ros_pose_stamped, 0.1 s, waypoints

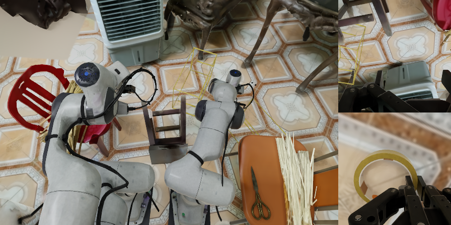R 705 -410 24, 4 -8 -100, 82 57 -2, 12. L 348 203 584, 48 0 -88, -2 100 -1, 88. Camera -155 -40 1311, 49 3 -87, 8 -100 1
right_pose: {position: {x: 0.7048, y: -0.4100, z: 0.0238}, orientation: {x: 0.465, y: 0.884, z: -0.029, w: 0.036}}
right_gripper: {position: 0.0120}
left_pose: {position: {x: 0.3479, y: 0.2033, z: 0.5843}, orientation: {x: -0.009, y: 0.969, z: -0.002, w: 0.245}}
left_gripper: {position: 0.0884}

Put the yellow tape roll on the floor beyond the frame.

right_pose: {position: {x: 0.7091, y: -0.4026, z: 0.0210}, orientation: {x: 0.461, y: 0.887, z: -0.019, w: 0.033}}
right_gripper: {position: 0.0000}
